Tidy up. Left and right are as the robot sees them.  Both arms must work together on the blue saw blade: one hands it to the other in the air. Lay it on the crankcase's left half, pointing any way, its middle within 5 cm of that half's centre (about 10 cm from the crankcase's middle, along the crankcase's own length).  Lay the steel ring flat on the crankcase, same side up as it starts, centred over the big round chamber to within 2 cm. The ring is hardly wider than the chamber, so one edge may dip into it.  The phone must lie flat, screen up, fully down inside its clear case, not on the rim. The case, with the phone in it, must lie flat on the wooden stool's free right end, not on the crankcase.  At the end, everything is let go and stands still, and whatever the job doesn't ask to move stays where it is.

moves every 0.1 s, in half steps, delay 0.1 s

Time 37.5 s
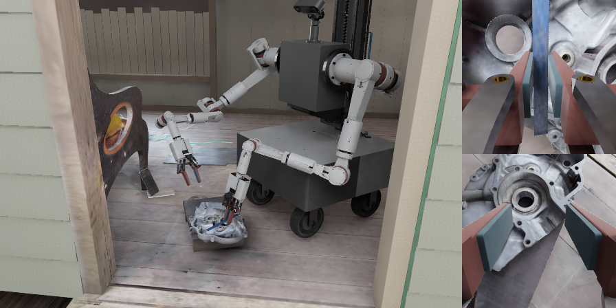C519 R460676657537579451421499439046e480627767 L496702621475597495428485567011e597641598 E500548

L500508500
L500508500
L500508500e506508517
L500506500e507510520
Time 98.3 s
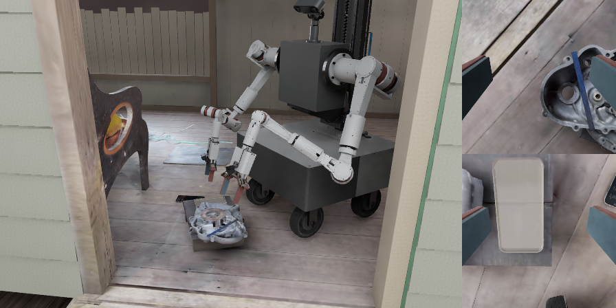C519 R471693706484599494477502597077e505647788 L496663589466591477443500582076e595629579 E500548

R431548539498518492500e533510507
R424566563499522490500e539512509
R425582586499524490500e545514514
R438596607500524488500e546512517
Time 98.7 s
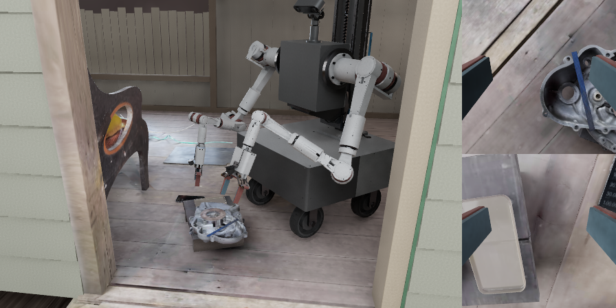C519 R455705716488599494490505599077e511649790 L496663589466591477443500582076e595629579 E500548

R457602623501522487500e544510516
R476602625504520486500e540508514
R497594614505516487500e533506510
R506572589503512490500e527504509
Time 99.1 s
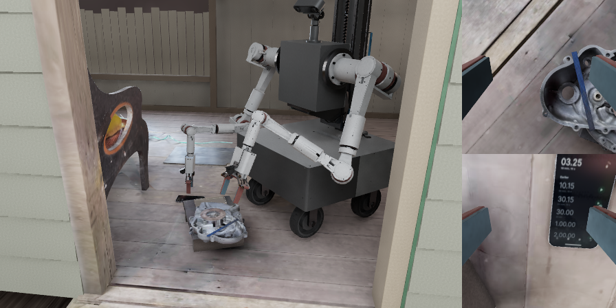C519 R446727742496600497506503600077e520652793 L496663589466591477443500582076e595629579 E500548

R508542553501508494500e515502506
R504516521e505500503
R502502504
hold
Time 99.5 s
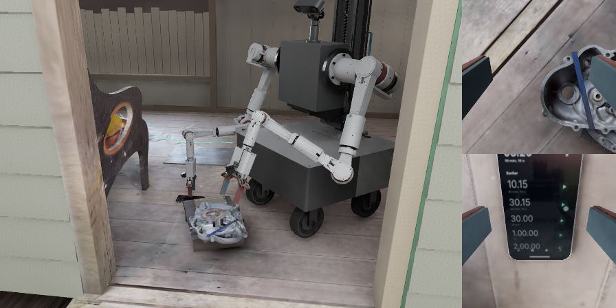C519 R447735752500600499510501599077e524652794 L496663589466591477443500582076e595629579 E500548

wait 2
R498504499
R498508499
R499508502
R499506502
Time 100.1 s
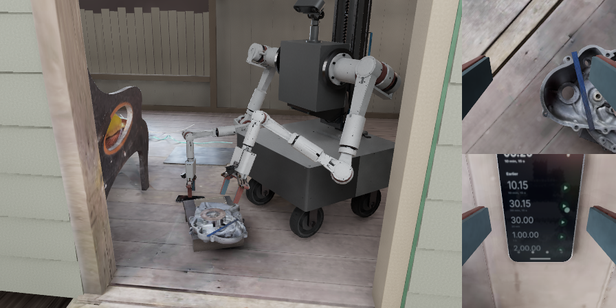C519 R447736752500600499511501599077e524652794 L496663589466591477443500582076e595629579 E500548

R500506500
R500506500
R497506501
R497508501
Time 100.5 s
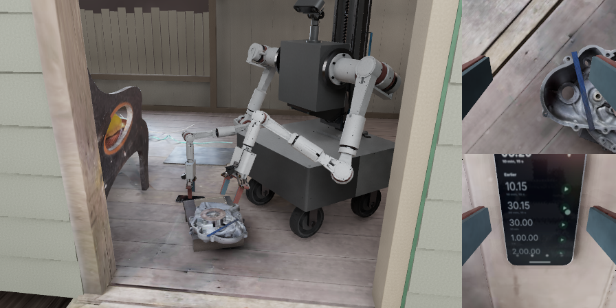C519 R447737752500600499511501599077e523652794 L496663589466591477443500582076e595629579 E500548

R499508502
R500506500
R500506500
R497506501
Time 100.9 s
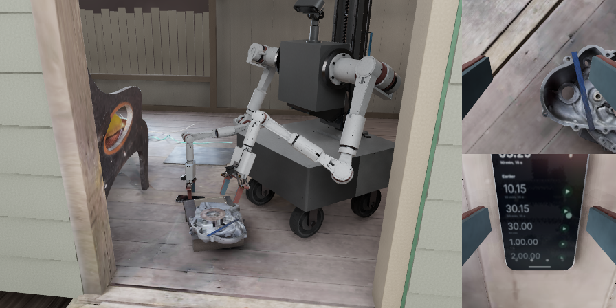C519 R447739752500600499511501599077e523652794 L496663589466591477443500582076e595629579 E500548

R497506501
R500506500
R500508500
R500508500
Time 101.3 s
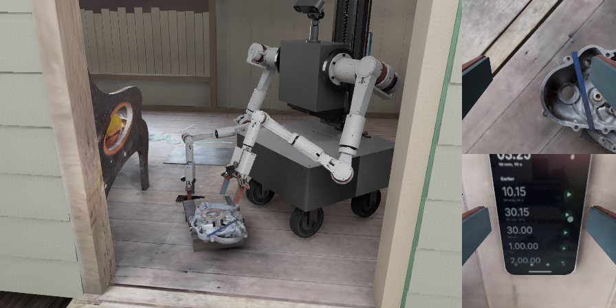C519 R446740752500600499511501599077e523652794 L496663589466591477443500582076e595629579 E500548

R500508500
R500508500
R500508500
R500506500
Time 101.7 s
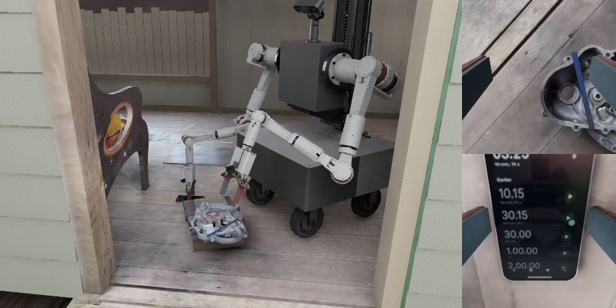C519 R446742752500600499511501599077e523652794 L496663589466591477443500582076e595629579 E500548

R500506500
R500508500
R500508500
hold
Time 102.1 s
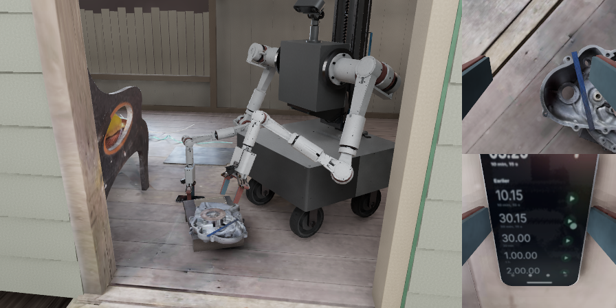C519 R446744752500600499511501599077e522652793 L496663589466591477443500582076e595629579 E500548

hold
hold
hold
R502500501500498500481
R502500501500498500481
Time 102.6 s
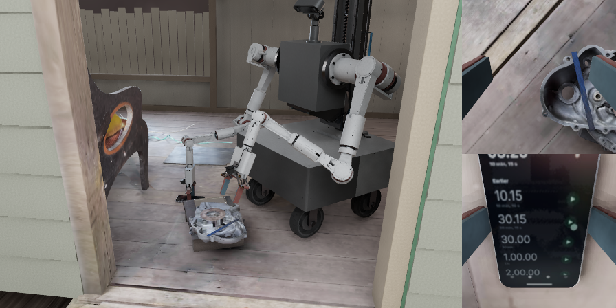C519 R446744752500600499510501599075e522652793 L496663589466591477443500582076e595629579 E500548

R500498500500500500486
R500498500500500500486
R500500500500500500486
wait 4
R501480498
R501462498
R509450484500494507490
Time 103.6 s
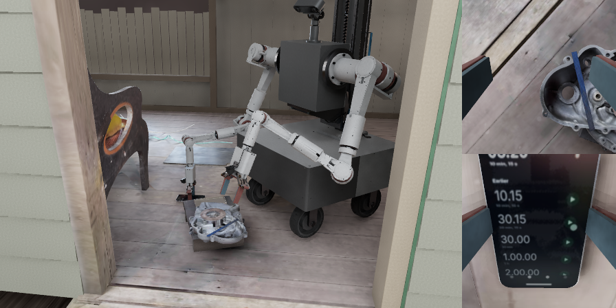C519 R447742752501600499510501600073e523652794 L496663589466591477443500582076e595629579 E500548

R515442470499488513490
R514468480499492509490
R505494496
hold
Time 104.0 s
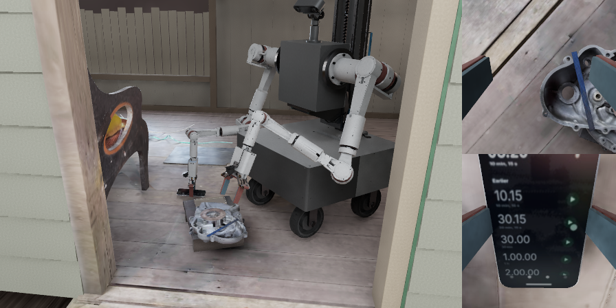C519 R448733748494600498504502600073e527653795 L496663589466591477443500582076e595629579 E500548

hold
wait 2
R501490491499498502490e500500500
R504464472502492508490e505500503
R511434449503484515490e512502503
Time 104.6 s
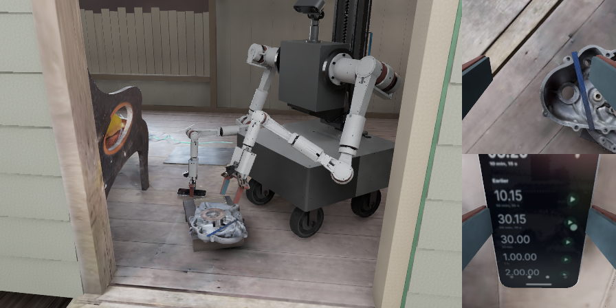C519 R449731747493600499503501600073e528653795 L496663589466591477443500582076e595629579 E500548

R524410426500478523490e518504506
R541398413499476525490e521504508
R558396411496474523490e520504505
R565402420494476522490e519502507
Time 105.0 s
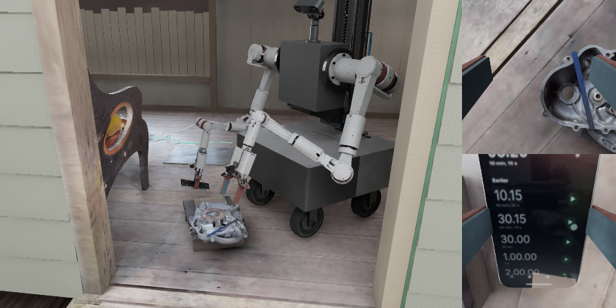C519 R455711731477597496487501599073e531654796 L496663589466591477443500582076e595629579 E500548

R561422438494482518490e515502506
R540454463497490510490e510500503
R515484486e502500501
R502496497
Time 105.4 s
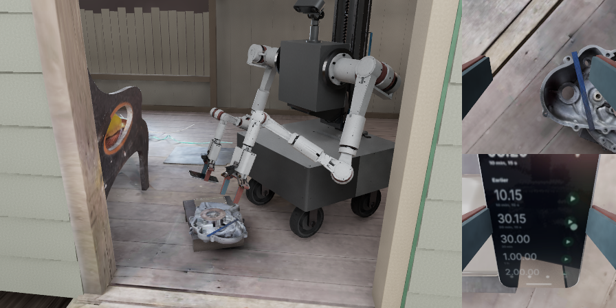C519 R466698720468594491476501597073e534654797 L496663589466591477443500582076e595629579 E500548

hold
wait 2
R502500489497498501490e494500503
R507504460496496500490e473498498
R514508432496496500490e445494491
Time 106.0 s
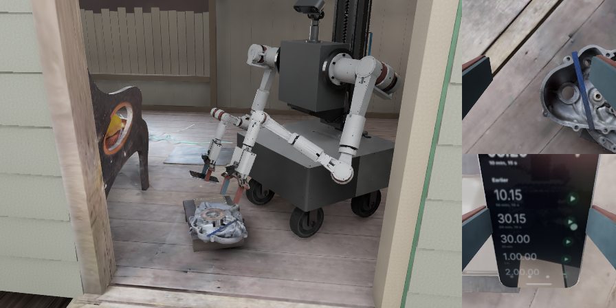C519 R467698718468594489475503597073e532654796 L496663589466591477443500582077e595629579 E500548

R518514418495494501490e424488491
R522526422497494501490e414484492
R515538442e408478491
R505542464504500500490e410472492
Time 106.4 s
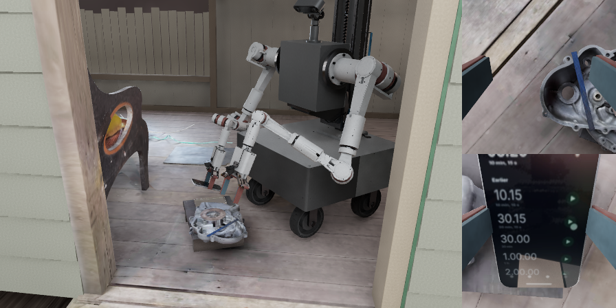C519 R472702701468594485473507596073e517651794 L496663589466591477443500582077e595629579 E500548

R495542488506504501490e421472493
R489534498505504503490e439476497
R490522506e462484499
R494508503e484492500
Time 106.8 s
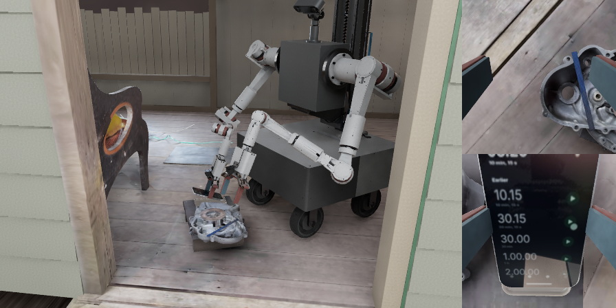C519 R471711698468594489476503597072e502646793 L497663589466591477443500582077e595629578 E500548

hold
hold
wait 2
R502496497501502498490
R505492491
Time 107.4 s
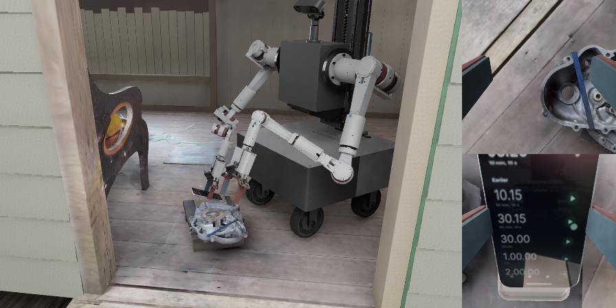C519 R471712699467594490476502597072e500646793 L497663589466591477443500582077e595629579 E500548

R504494493
hold
hold
hold
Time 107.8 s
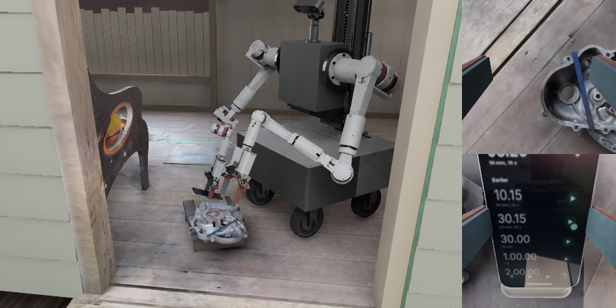C519 R471711698468594490476502597073e500645792 L497663589466591477443500582077e595629578 E500548

R503502499
R505504499
R508504498
R505502499
R504504498
R504506500
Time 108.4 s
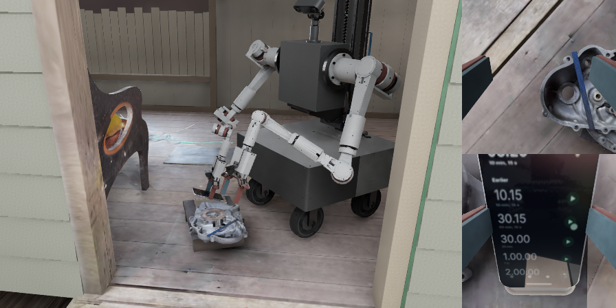C519 R472711697468594490476502597073e500646792 L497663589466591477443500582077e595629578 E500548

R506508501
R502506501
R502504501501502498490
R504506500
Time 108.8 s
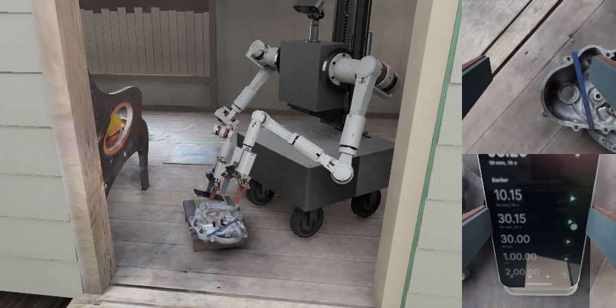C519 R473713697468594490477502597073e501646792 L497663589466591477443500582077e595629578 E500548

R504506500502500497490
R504508500502500492490
R503508499502500489490
R502504501502500492490
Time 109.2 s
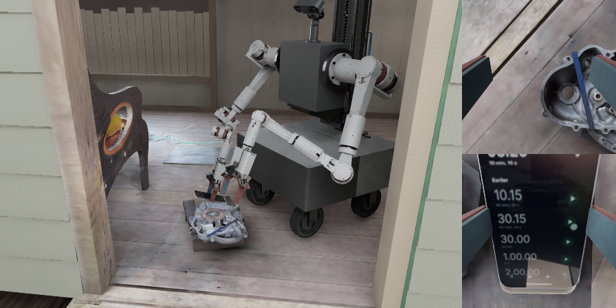C519 R474714697472596491477502597073e501646791 L497663589466591477443500582077e595629578 E500548

R502504501502500492490
R502508501502500489490
R500504500501500494490
R500504500502500492490
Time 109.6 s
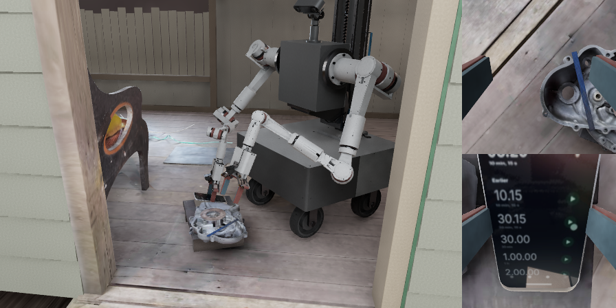C519 R475716698478597493477502597073e500645790 L497663589466591477443500582077e595629578 E500548

R503506499503500488490
R502504501501500494490
R502504501501500494490
R504508500503500488490
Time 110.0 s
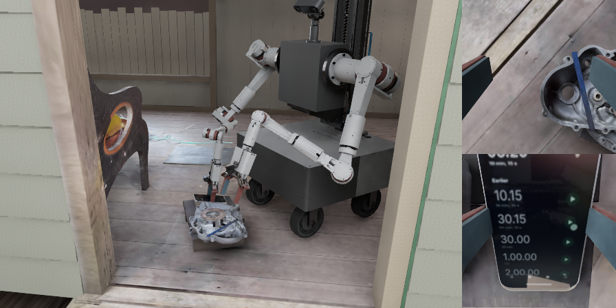C519 R475717698485599494477502597073e499645788 L497663589466591477443500582077e595629578 E500548

R502504501502500492490
R502502501500500496490
R506504501
R504502500
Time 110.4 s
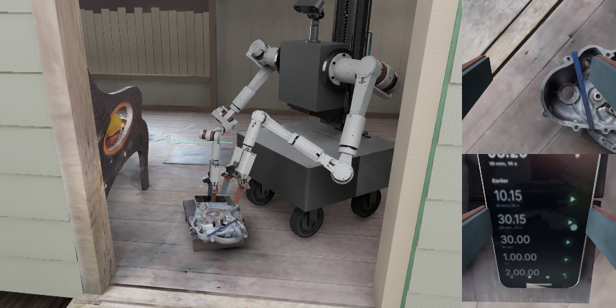C519 R476718698490599495477502597073e499644787 L497663589466591477443500582077e595629578 E500548

R506502501502500497490
R508502502
R506502501
R506504501500500496490
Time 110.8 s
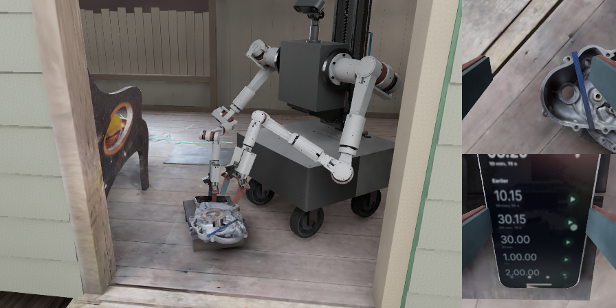C519 R477718698492600496477502597073e499644787 L497663589466591477443500582077e595629578 E500548

R506504501
hold
hold
hold
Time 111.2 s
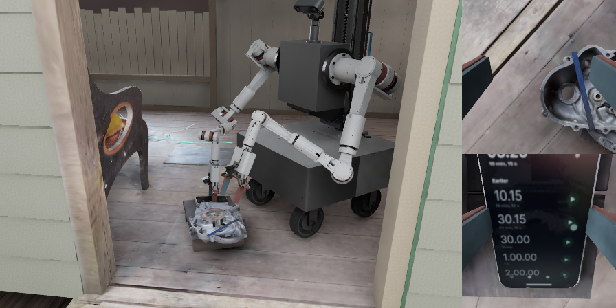C519 R477718698493600496477503597073e499644786 L497663589466591477443500582077e595629578 E500548

hold
R500500500501500498514
R500500500501500498506
R500500500500500500504
hold
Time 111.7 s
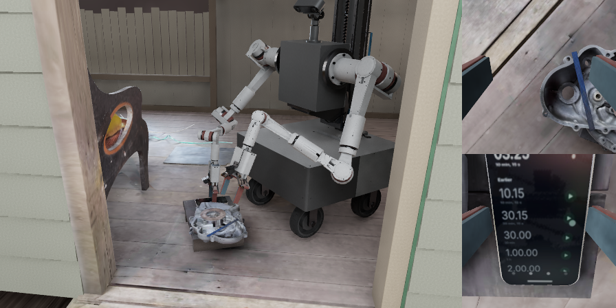C519 R477718698494600496477503597076e499644786 L497663589466591477443500582077e595629578 E500548

hold
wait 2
R500480500
R497460501499500502500
R492444498498500515500
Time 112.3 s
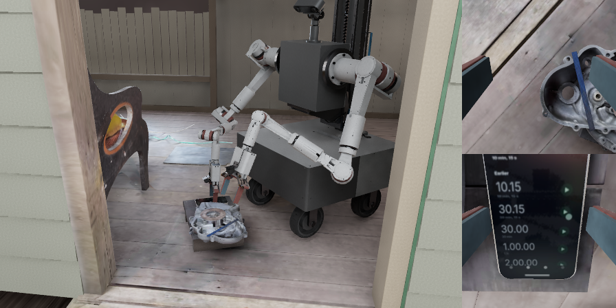C519 R478716698494600497477502597076e498644786 L497663589466591477443500582077e595629579 E500548

R486434496497500526500
R487430495495500525500
R487430495497500526500
R493462496498500515500
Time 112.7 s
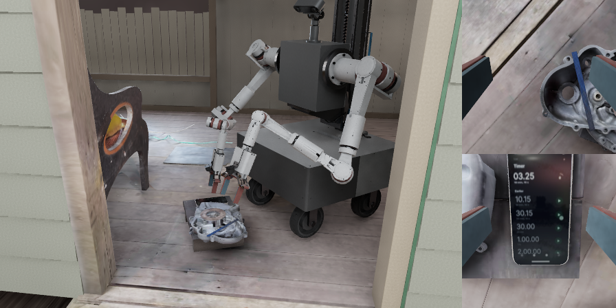C519 R476702698478597494477501597076e497644787 L497663589466591477443500582077e595629579 E500548

R499492497
hold
hold
hold
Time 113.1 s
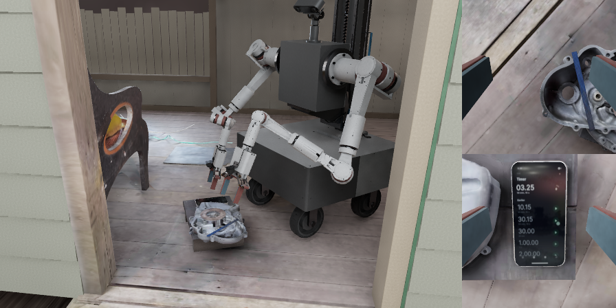C519 R475699697474596493477500597076e496643786 L497663589466591477443500582077e595629578 E500548

hold
hold
hold
hold
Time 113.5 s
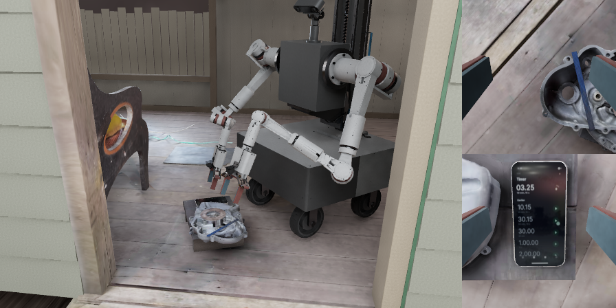C519 R475699697474596493477500597076e496643786 L497663589466591477443500582077e595629578 E500548

hold
hold
hold
hold
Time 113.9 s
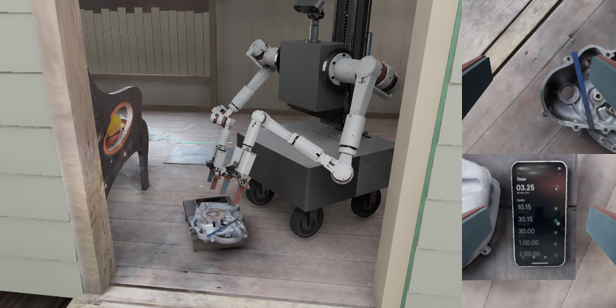C519 R475699697474596493477500597076e496643786 L497663589466591477443500582077e595629578 E500548

hold
hold
hold
hold
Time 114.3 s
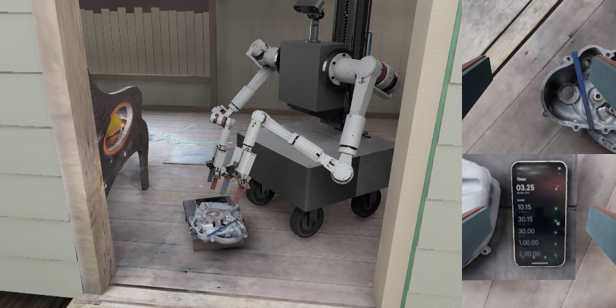C519 R475699697474596493477500597076e496643786 L497663589466591477443500582077e595629578 E500548

done
